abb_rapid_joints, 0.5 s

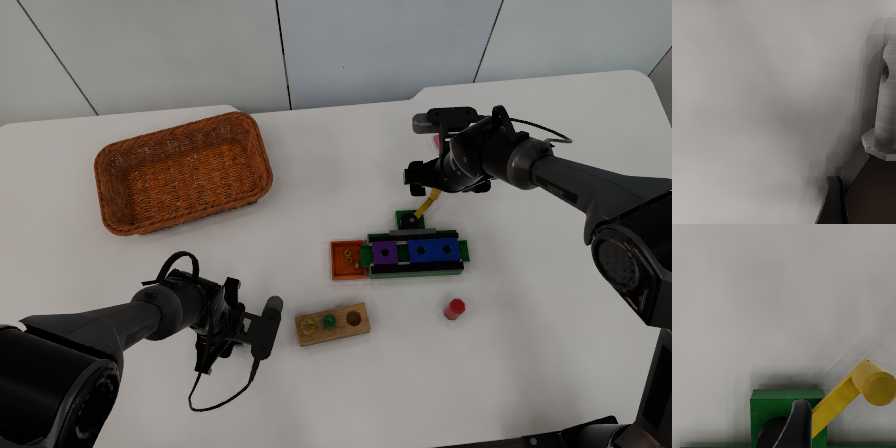R joints 11 126 -79 -7 39 27, 428 -194 93, 21 -2 -98, -8 -100 0, 72. L joints -33 118 -45 2 24 83, 250 186 15, 0 0 -100, -92 39 0, 33. Camera 76 34 846, 38 -6 -92, -14 -99 0
T_ROB_R: MoveAbsJ [11.1,126.2,-79.4,-7.1,38.9,27.1], vmax, fine, tool0;
T_ROB_R: g_MoveTo 72.3;
T_ROB_L: MoveAbsJ [-32.9,117.7,-45.1,2.1,24.3,83.3], vmax, fine, tool0;
T_ROB_L: g_MoveTo 33.5;

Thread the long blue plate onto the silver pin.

T_ROB_R: MoveAbsJ [19.5,110.9,-52.3,-11.9,28.5,40.7], vmax, fine, tool0;
T_ROB_R: g_MoveTo 99.4;
T_ROB_L: MoveAbsJ [-32.1,105.5,-40.5,-0.8,15.4,72.8], vmax, fine, tool0;
T_ROB_L: g_MoveTo 0.0;
